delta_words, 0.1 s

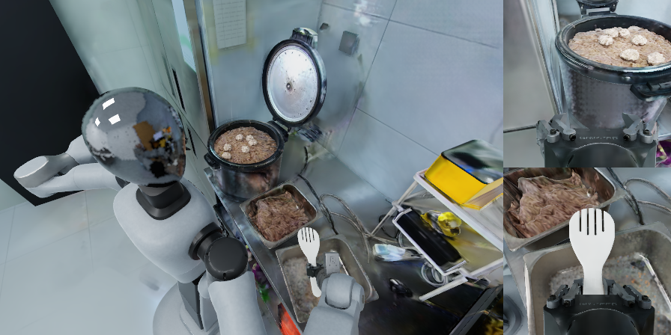R 237 886 320, 2 83 55, 100 0 -4, 32. L -329 748 880, 75 60 27, 34 0 -94, 88. Camera 1019, 0 73 69, 100 0 0

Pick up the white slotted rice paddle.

R left 16 up 1 away 47 tipnear 2 ccw 12 tipright 1 close 32 L right 25 up 25 away 2 cw 5 tipleft 1 close 41
